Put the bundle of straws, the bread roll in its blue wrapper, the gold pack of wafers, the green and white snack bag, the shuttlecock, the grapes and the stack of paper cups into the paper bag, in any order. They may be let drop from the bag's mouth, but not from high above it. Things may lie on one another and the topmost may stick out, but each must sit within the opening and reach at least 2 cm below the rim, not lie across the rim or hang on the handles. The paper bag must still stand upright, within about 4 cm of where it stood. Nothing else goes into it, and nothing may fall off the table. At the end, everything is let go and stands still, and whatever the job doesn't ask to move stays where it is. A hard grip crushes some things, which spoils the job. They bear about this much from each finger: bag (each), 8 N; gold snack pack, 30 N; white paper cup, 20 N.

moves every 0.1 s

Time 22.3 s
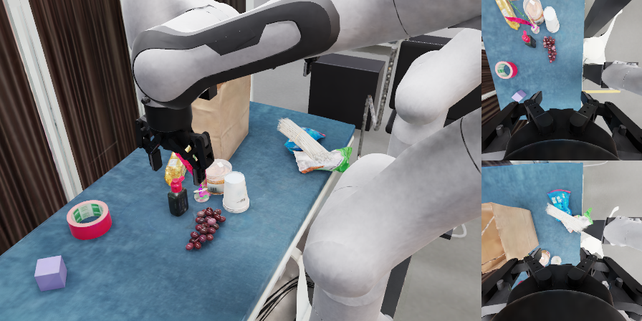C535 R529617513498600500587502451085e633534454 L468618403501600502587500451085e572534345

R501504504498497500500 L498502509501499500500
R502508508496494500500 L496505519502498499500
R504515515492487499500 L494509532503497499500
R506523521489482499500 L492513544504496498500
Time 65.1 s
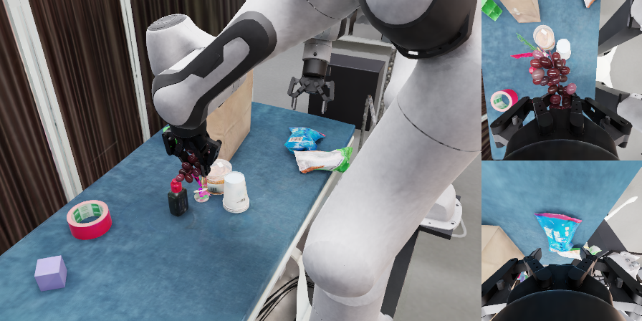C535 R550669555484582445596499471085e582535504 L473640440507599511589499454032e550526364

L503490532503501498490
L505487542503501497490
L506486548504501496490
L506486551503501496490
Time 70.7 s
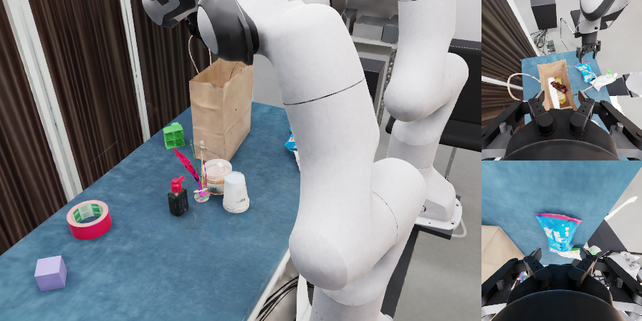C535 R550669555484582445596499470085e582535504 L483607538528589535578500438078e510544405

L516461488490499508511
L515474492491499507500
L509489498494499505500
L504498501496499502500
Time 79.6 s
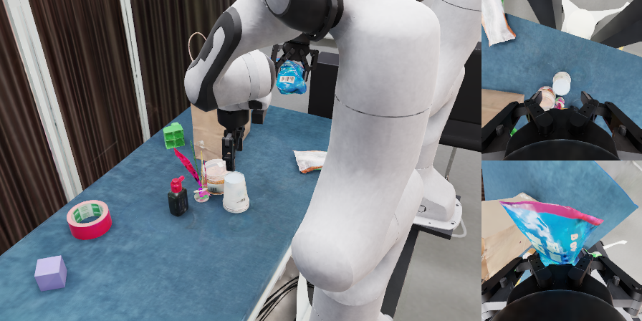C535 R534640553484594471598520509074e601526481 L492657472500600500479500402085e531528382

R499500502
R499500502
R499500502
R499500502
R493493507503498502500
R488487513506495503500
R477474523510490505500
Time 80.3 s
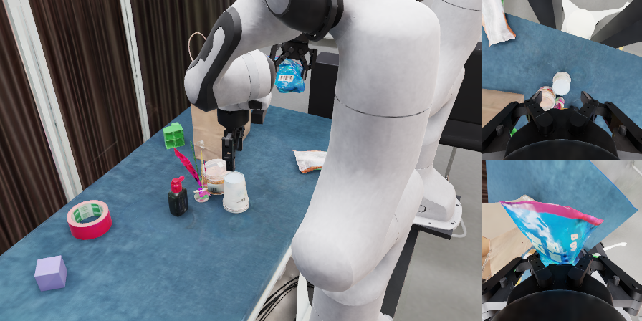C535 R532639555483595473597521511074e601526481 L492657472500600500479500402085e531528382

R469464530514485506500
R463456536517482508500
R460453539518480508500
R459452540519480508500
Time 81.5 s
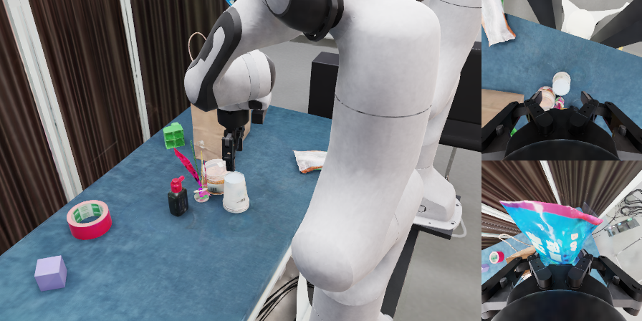C535 R498604581463592512569518570074e596526482 L492657472500600500479500402085e531528382

R465487474517480508500
R471494463516482507500
R478498455514484507500
R482500451513485507500
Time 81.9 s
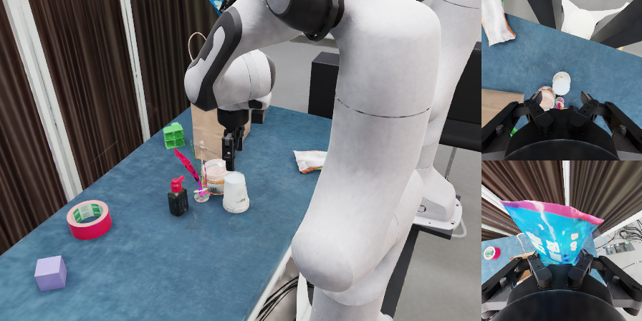C535 R488602574456588519556511582074e596526480 L492657472500600500479500402085e531528382

R485500450513485507500
R488507453513486507500
R491515456512488506500
R497528468508491505500
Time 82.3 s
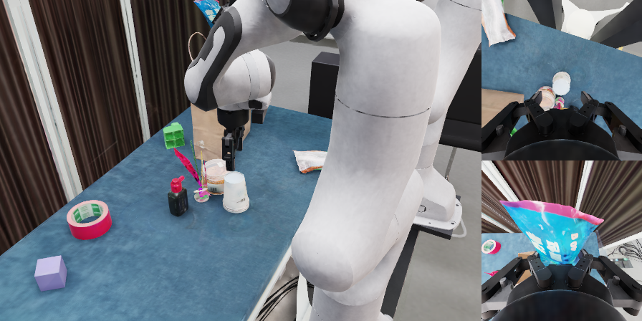C535 R480604562448582523544502590074e600526477 L492657472500600500479500402085e531528382

R502538479504495503500
R506545490502497502500
R506548498
R505545501
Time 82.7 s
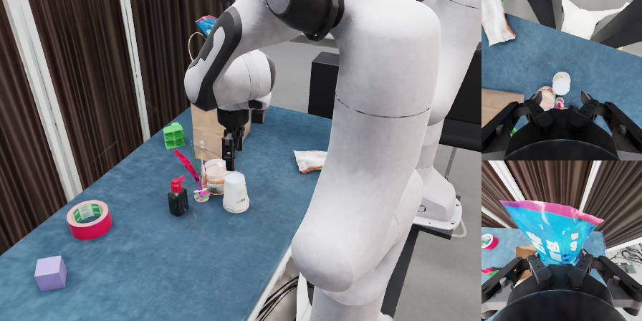C535 R480617556445580523540501592074e597526478 L492657472500600500479500402085e531528382

R503541502
R501526502501500501511
R500514502501500501511
R501504502501500501508
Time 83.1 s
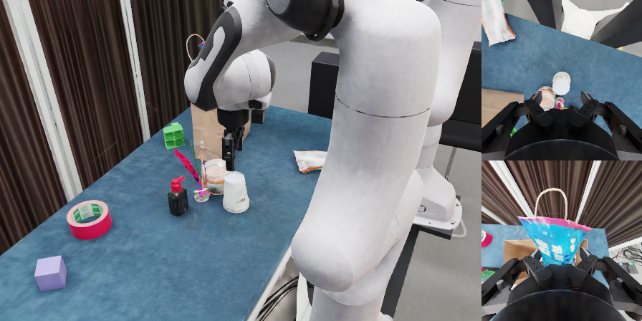C535 R480626556445580523540500592085e592526480 L492657472500600500479500402085e531528382

R501499502
R501498502
R501498501
hold
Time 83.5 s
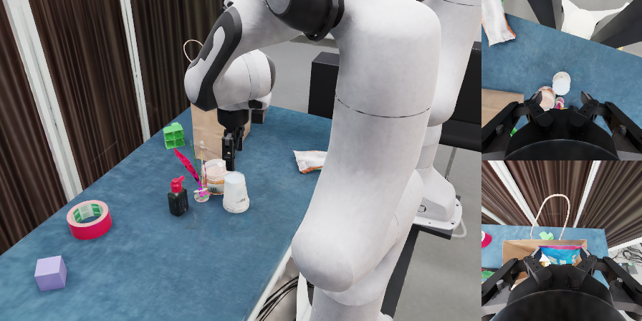C535 R481626557445580524540500592085e592527480 L492657472500600500479500402085e531528382

hold
hold
hold
R506489497
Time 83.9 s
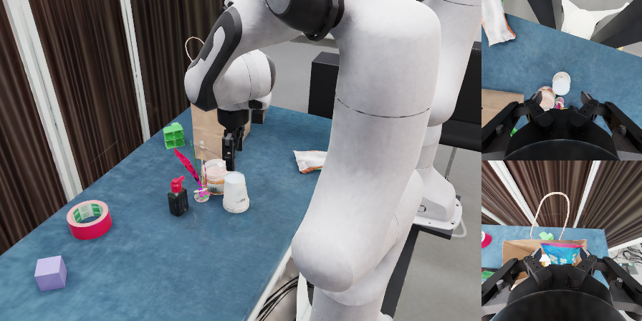C535 R481626557445580524540500592085e593526480 L492657472500600500479500402085e531528382

R511479495
R518466492499500499500
R525459489498501497500
R529448485495501492500
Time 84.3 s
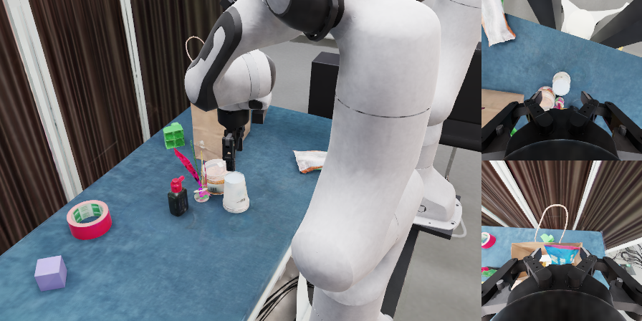C535 R482617556445580524539500592085e599526477 L492657472500600500479500402085e531528382

R531441483494501487500
R531447483493501482500
R528455486492502479500
R523473492494503479500
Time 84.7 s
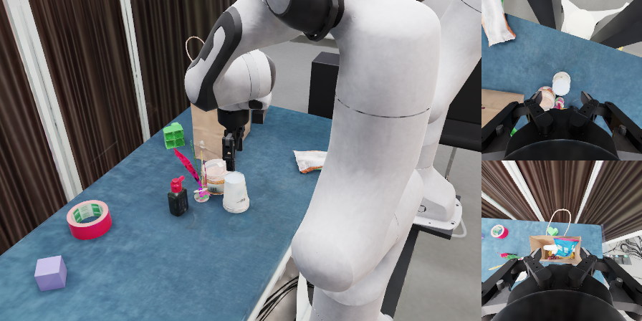C535 R489600550455588515537502593085e610526471 L492657472500600500479500402085e531528382

R518488497495503481500
R512500503498504486500
R509506506499504490500
R507508508500504492500
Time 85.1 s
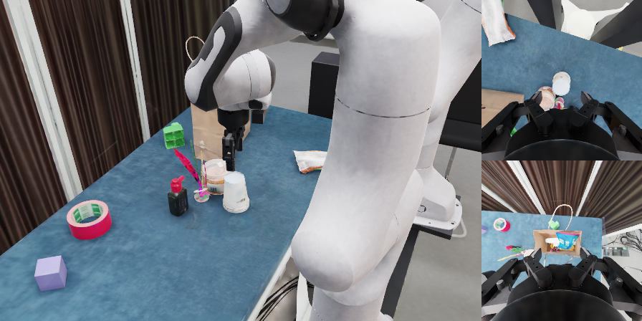C535 R491597548463592512537503593085e610526470 L492657472500600500479500402085e531528382

R507508508501504493500
R506506508501504494500
R506504508501504494500
R505503506501503495500
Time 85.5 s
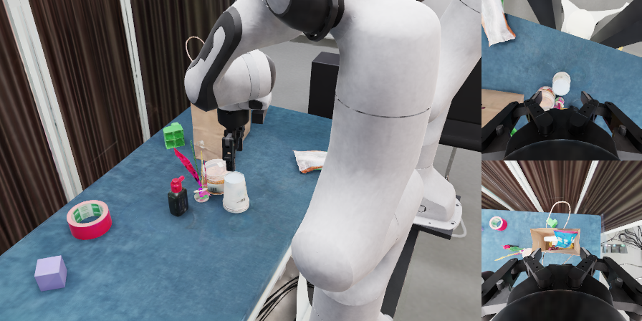C535 R492598548466593512538502592085e609526470 L492657472500600500479500402085e531528382

R503502504501502497500
R501501502
hold
hold
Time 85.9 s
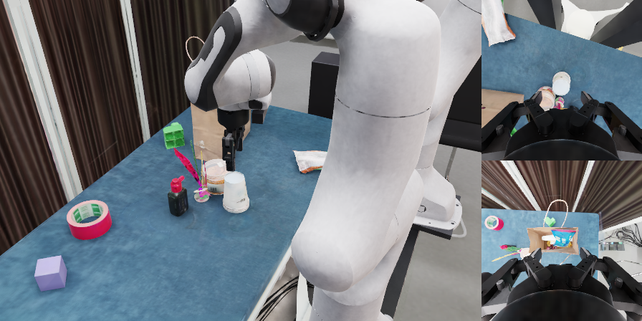C535 R493599550469594514540500592085e607526470 L492657472500600500479500402085e531528382

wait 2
R510500493499499498500 L500511500500500500491
R520500487499498496500 L499522500500500500491
R531499479498497494500 L499535500500501500494
R540497474498497493500 L497546503
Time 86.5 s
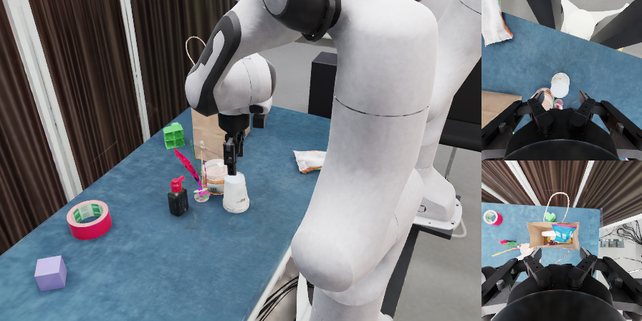C535 R497599547474596511539500592085e609526469 L493661470500600499480499402076e530529383

R546497469498497492500 L497547504
R549499467498497492500 L497545506
R550502466498497492500 L497539507
R549506466498497492500 L497534508
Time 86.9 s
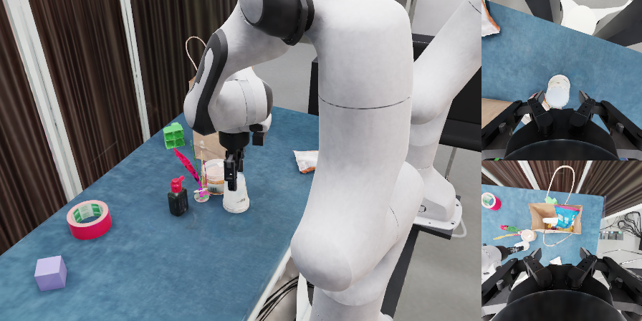C535 R507598540482598508536499593085e615527465 L493671470500600498480499402076e524531389

R548512467498496491500 L497524508
R547517468498496491500 L497515508
R544524469497496490500 L497509509502501501481
R541530471497496490500 L496506509502501501481
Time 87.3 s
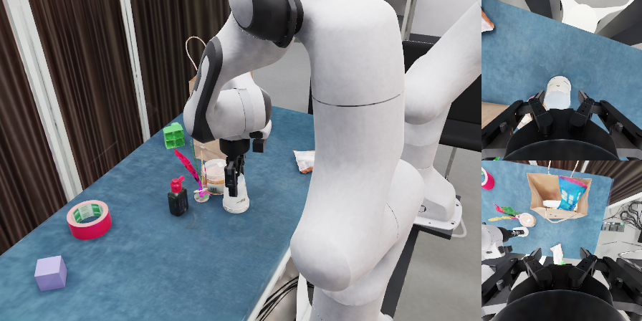C535 R521602531495600504533498594085e623529460 L493676469501600499480499402069e521533391

R537536474497495490500 L496505509501501501484
R533541476497495491500 L496505508501501501493
R528545479497495491500 L497505507
R525547481497495491500 L498505506
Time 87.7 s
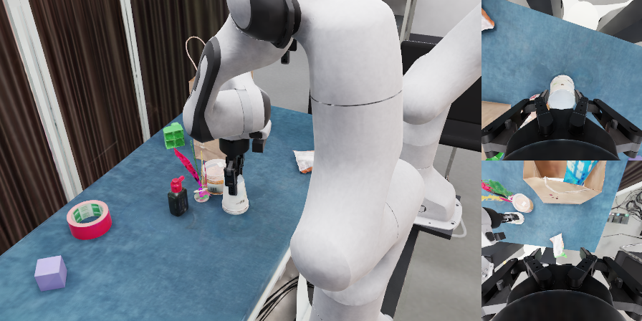C535 R530613526506600501531497595085e624530459 L492676471500600499479499402057e520533392

R521549483497494491500 L499510504
R517550485497494492500 L499514502
R514552487497494492500 L499512501
R511554488497494493500 L500508500
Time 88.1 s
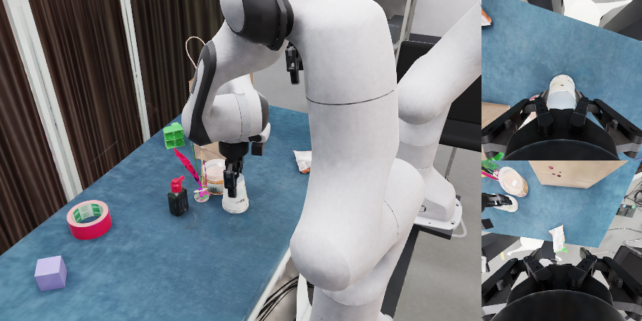C535 R537626522517599498528497596085e622529460 L492678472499600500479500402057e518535394

R510555488497494493500 L500505500
R509555488497494492500 L500505500
R509555488497494492500 L501505500
R509555488497494492500 L501505500
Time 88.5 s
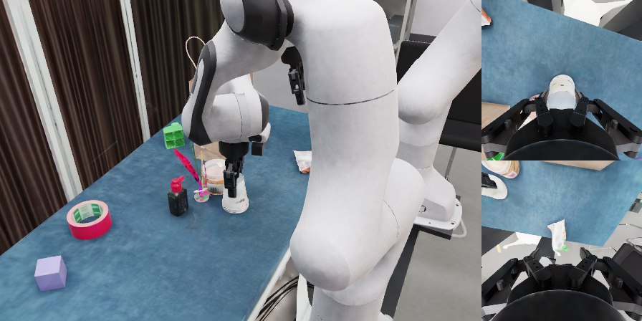C535 R541638520525597497524497597085e616527463 L492678472499600500479499402057e518535394

R509554487497495493500 L500490500
R509553487497495493500 L500475500
R505541489497496495500 L500474500
R504538489498497495500 L501460499500502499500
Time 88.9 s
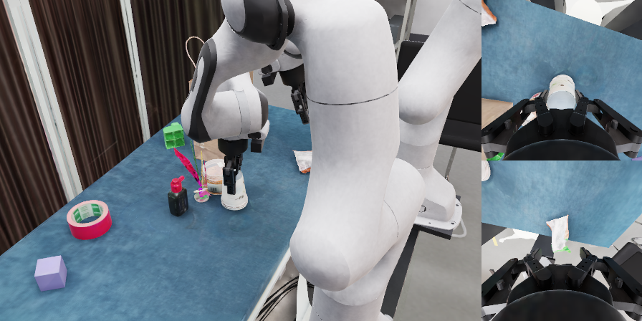C535 R545652518535594494520498598085e607526469 L491676474499600501480501402057e519534393

R504537490498497495500 L501450497499504499500
R504535490499497496500 L501447495498505499500
R504533490499497497500 L499442495498506499500
R503530490499497497500 L499441495498507499500
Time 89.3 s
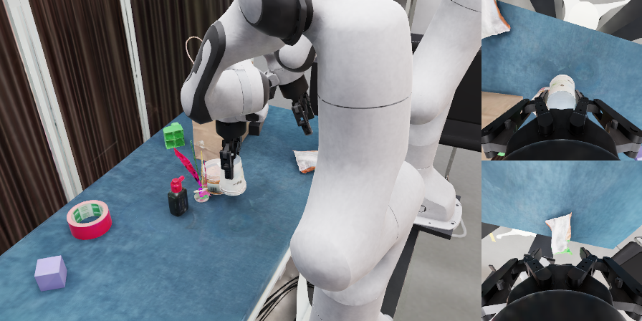C535 R546660516540591493519499598085e600525473 L490666475499600501477500403057e524531389

R502526491499498498500 L499444496499507499500
R500519492 L499443497499508499500
R499514494 L500443498499509498500
R498509495 L501446498499510498500
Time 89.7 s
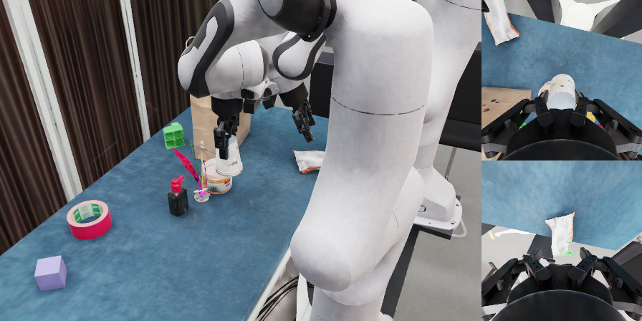C535 R548665515543590493518499598085e596526475 L488651478498600501471500404057e530529383

R497506495 L501447499499510498500
R497505496 L502451498499510497500
R497505496 L503456497499509497500
R498505495 L503462496499508497500
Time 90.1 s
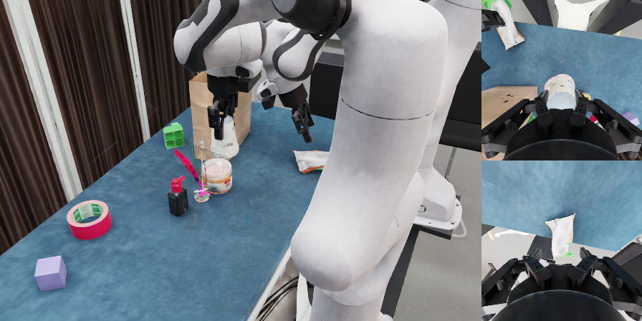C535 R547665515542590493517499598085e595526475 L486639480497600501464500407057e533528380

R500505496 L505471494499506497500
R501503498 L506475494498505496500
R502502500 L507478493498505496500
L507479493499505496500
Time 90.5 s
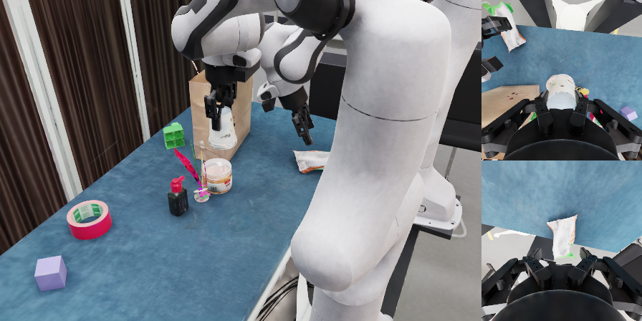C535 R547666514542591494517499599085e595526475 L485634482497600500461499408057e533528380

L506479493499505497500
L507480493499505497500
L507480492499504497500
L507479492499504497500
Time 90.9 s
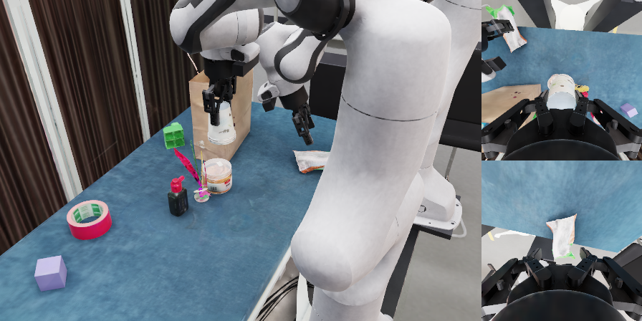C535 R547666514542591493518499598085e595526476 L484632483497600500459499409057e533528380

L507481491499504497500
L508484490499504497500
L508487489499503497500
L509489489499503496500
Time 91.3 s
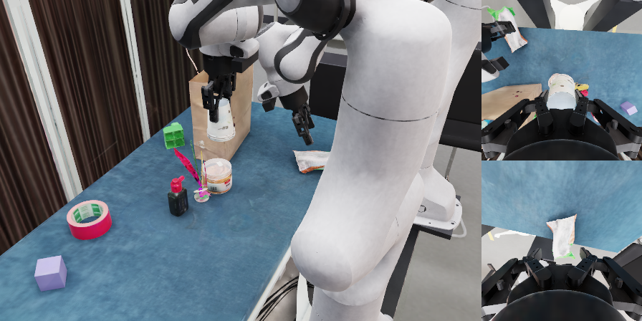C535 R547666514542591493517499598085e595526476 L484630483497600500458499409057e534527380

L509489489499502496500
L509489489499502496500
L507490491500502498500
L506492493
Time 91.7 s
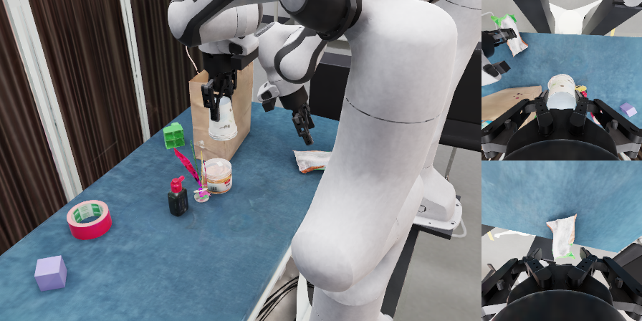C535 R547666514542591493517499598085e595526476 L485627481500600500456500410057e535527378

L505497496
L504501497
L502504498
L500505499
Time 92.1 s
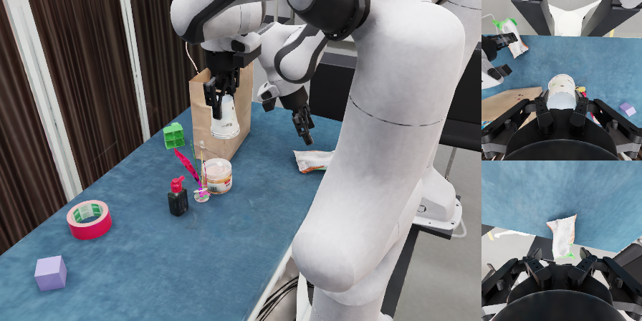C535 R547666514542591493517499599085e595526476 L487626480500600500455500410057e536527377

L499503500
L498502501
L498500503
L499500503
L499500503
L499500503
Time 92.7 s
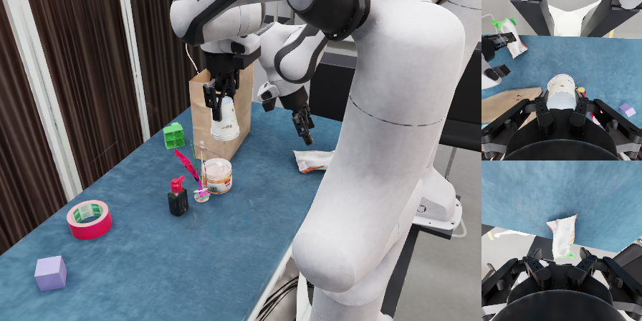C535 R547666514542591493517499599085e595526476 L486627480500600499456499410057e536527377

L499500503
L499500502
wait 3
L496494507499496500500
L491488514499493500500
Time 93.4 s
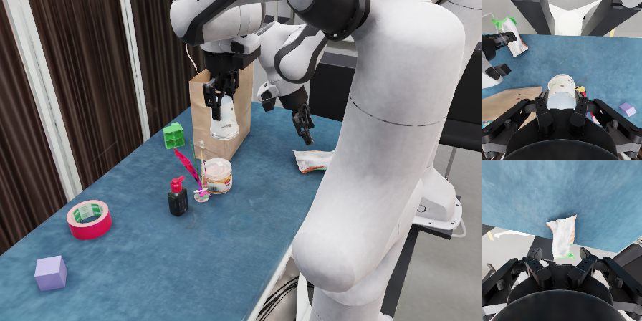C535 R547666514542591493517499599085e595526476 L486626481499600501456500410057e536527377

L483475526499485500500
L475465536499479499500
L469459543498475499500
L465457547497473499500
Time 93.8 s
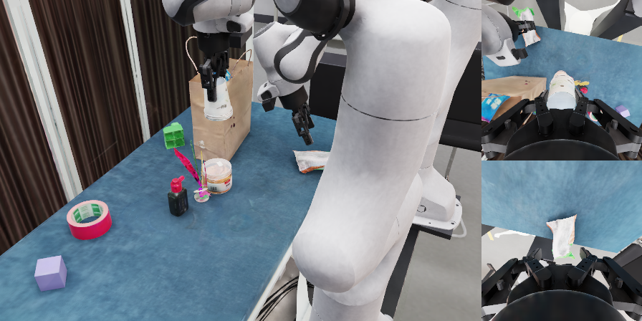C535 R547666514542591493517499599085e595526476 L481616490499600504473503404057e532528381

L468463547496474499500
L472470547495475499500
L479477547495476499500
L484481548495476499500
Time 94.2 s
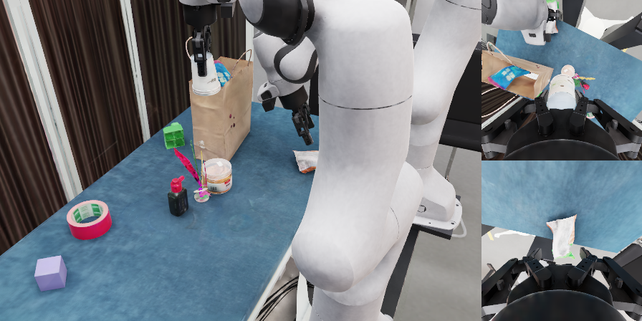C535 R547666514542591493517499599085e595526476 L474606502500600503496503400057e523532390

L490486550495477499500
L493489551496477500500
L497494552496477500500
L499499552496477501500
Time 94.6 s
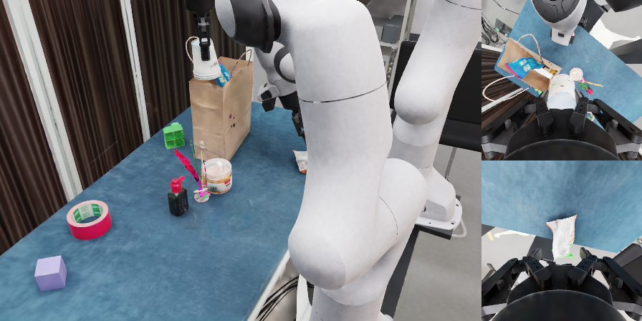C535 R547666514542591493517499599085e595526476 L475602515501600503516503401057e516539400

L502503551496478501500
L503505551496479501500
L504511548496480501500
L503517546496480501500
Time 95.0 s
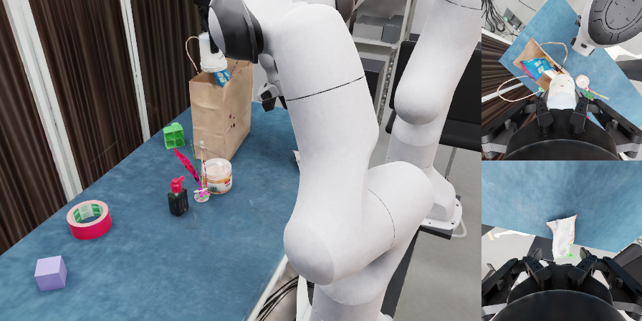C535 R547666514542591493517499599085e595526476 L478603527502600503531502405057e513547411

L499529534496484502500
L496538523496488502500
L494545512496492502500
L492547506497494503500
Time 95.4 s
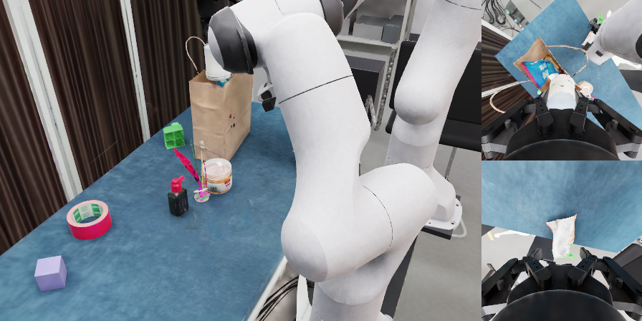C535 R547666514542591493517499599085e595526476 L480614536504600501541499409057e512556420

L491542504498496504500
L493538501498496504500
L495525499498497504528
L495513498499497505528
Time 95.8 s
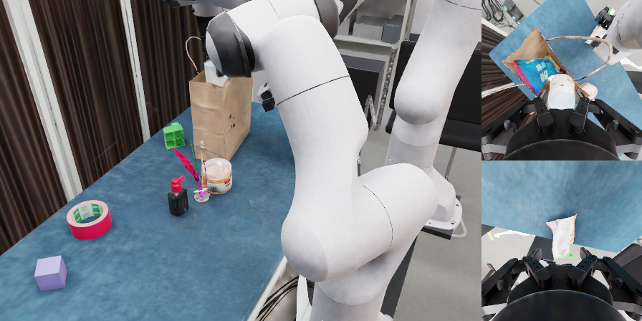C535 R547666514542591493517499599085e595526476 L479624537504600500542499409060e511558421

L495505498499497505525
L494501497499497505517
L494500496498497504509
L494500495498497504500
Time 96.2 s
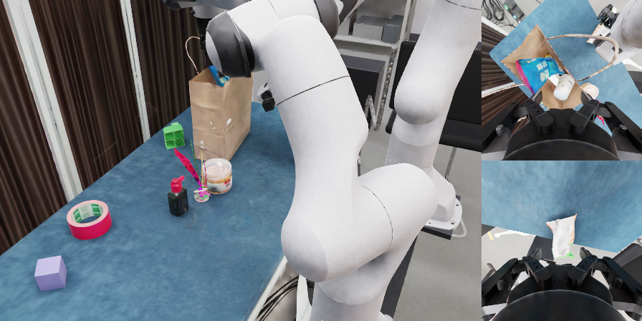C535 R547666514542591493517499599085e595526476 L479625537503600501543500410085e511558421

L496500496498498504500
L498500496499498503500
L500500497
hold
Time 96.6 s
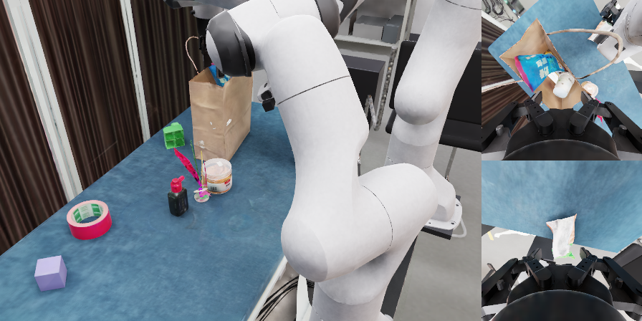C535 R547666514542591493517499599085e595526476 L478625536500600500545500411085e511557421

hold
hold
L500490501
L500481501
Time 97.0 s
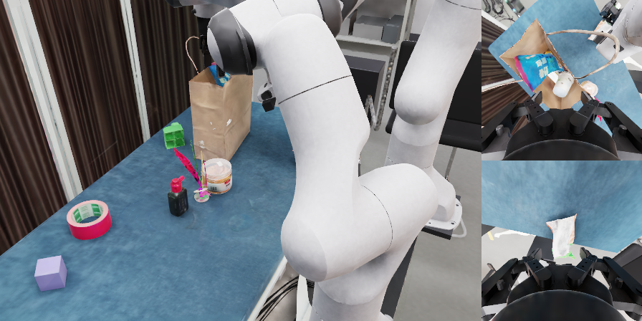C535 R547666514542591493517499599085e595526476 L478624536499600500545500411085e512556420

L499468502
L498458502
L493450503502500500500
L488446506504501501500
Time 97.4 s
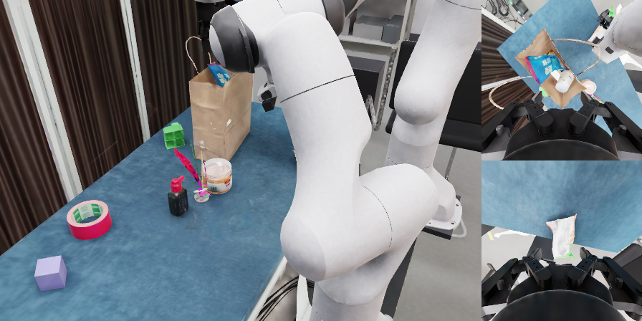C535 R547666514542591493517499599085e595526476 L477613537498600503546503411085e513555420

L480453509508501503500
L474462511511501505500
L476478510510502505500
L480491508509502504500
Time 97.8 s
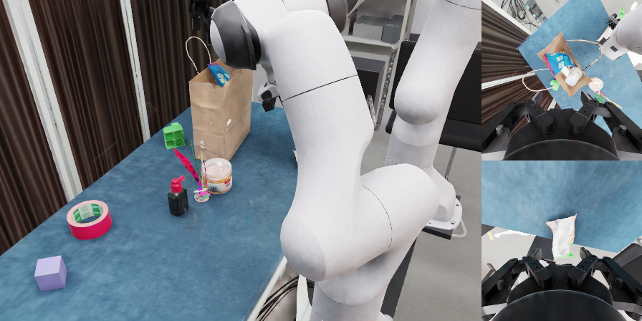C535 R547666514542591493517499599085e595526476 L471601540492599513547516413085e513553418

L486501504506503502500
L491505501504503501500
L495504499502503500500
L498502498500503499500
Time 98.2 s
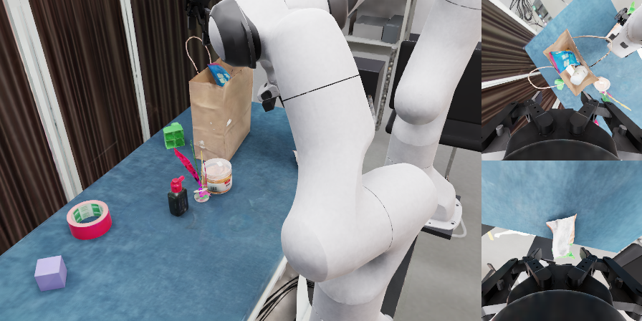C535 R547666514542591493517499599085e595526476 L469601541490598518547520414085e513552417

L499500497500503499500
L499500498500503499500
L499500498500503499500
L499500498
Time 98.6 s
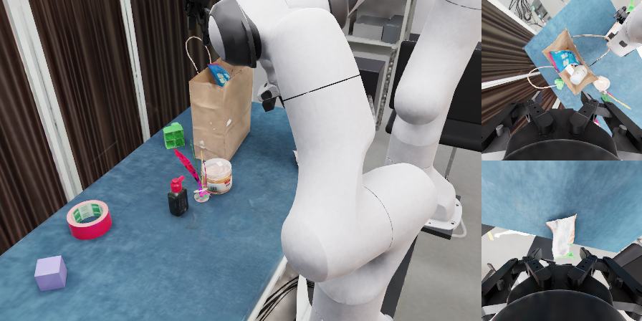C535 R547666514542591493517499599085e595526476 L468601541490598517546520413085e513552416

L499501499
hold
L502500501
L503500502
